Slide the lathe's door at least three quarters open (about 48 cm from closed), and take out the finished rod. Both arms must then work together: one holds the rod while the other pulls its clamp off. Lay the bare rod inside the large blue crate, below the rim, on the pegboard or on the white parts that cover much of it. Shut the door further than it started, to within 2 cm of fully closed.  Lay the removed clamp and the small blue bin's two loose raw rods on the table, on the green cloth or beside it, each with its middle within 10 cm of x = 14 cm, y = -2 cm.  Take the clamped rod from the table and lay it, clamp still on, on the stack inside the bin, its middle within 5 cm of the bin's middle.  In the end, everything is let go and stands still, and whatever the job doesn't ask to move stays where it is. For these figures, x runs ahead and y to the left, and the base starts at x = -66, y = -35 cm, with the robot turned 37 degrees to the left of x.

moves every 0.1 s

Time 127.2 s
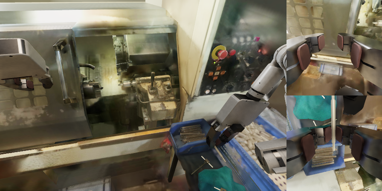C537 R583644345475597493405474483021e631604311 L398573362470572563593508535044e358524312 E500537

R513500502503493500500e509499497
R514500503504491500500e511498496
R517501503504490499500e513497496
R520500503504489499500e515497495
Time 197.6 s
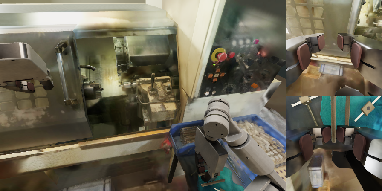C537 R580688330512599491518489402020e613630295 L400575362470572563593508536044e361525311 E500537

R501502497
R501502497
R501502498
hold
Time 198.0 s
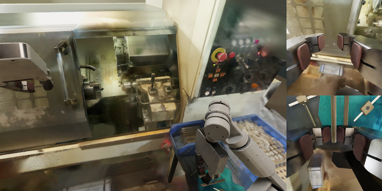C537 R581689329512599491518489402020e614631294 L400575362470572563593508536044e361525311 E500537

R501501499
R500502499
R500502499
R500501499
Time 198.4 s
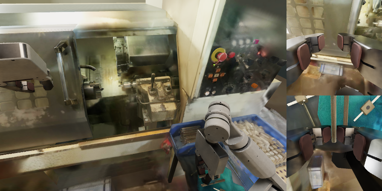C537 R581690329512599491518489402020e614631293 L400575362470572563593508536044e361525311 E500537

R500502500
R501502500
R501502499
hold
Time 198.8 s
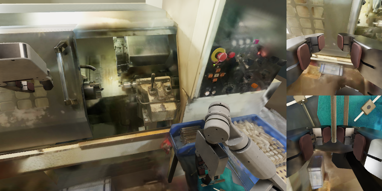C537 R581691328512599492518489402020e615631293 L400575362470572563593508536044e361525311 E500537

R500500500499501500506
R500499500499501500506
R500498500500500500506
hold
